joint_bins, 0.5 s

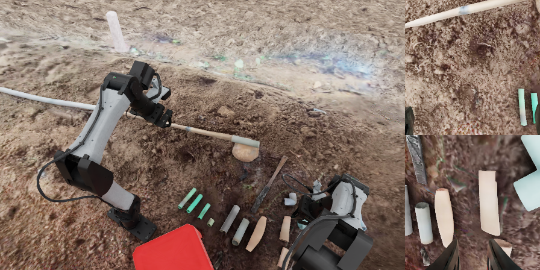R joints -9 103 77 -73 -20 -15, 298 -254 468, -8 36 -93, 6 -93 -37, 25. L joints 13 77 96 -82 5 11, 278 313 670, 45 1 -89, 2 -100 -1, 98. Camera -143 -142 1254, 56 35 -75, 53 -85 0

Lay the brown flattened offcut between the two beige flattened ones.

177 113 99 163 192 176 103 128 128 128 128 128 128 255
